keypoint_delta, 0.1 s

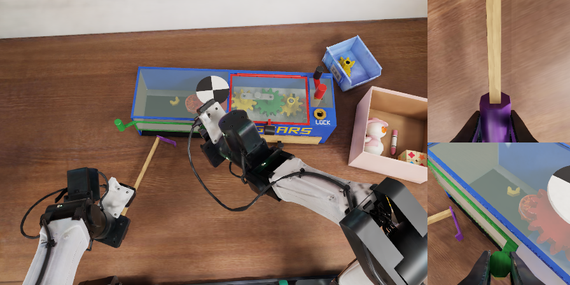R -31 760 336, -56 57 60, 73 0 68, 16. L -243 844 123, 4 100 8, 94 -1 -35, 20. Camera 885, -1 93 37, 100 1 0

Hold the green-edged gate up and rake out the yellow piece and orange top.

R500500500504500503496500497 L500495510488500511510500501
